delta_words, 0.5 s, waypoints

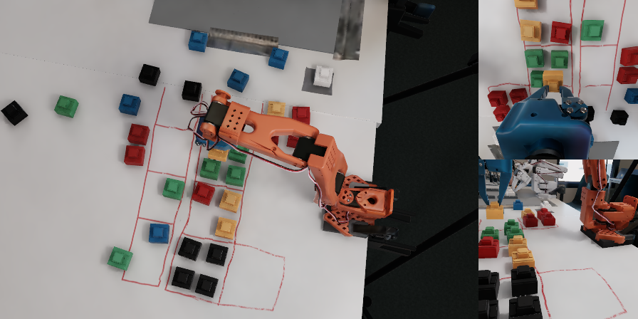R -42 815 276, -1 100 3, -98 -2 22, 15. Camera 896, 0 96 29, 100 0 0

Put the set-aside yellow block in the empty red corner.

R left 29 down 2 near 85 ccw 2 tipleft 1 close 15
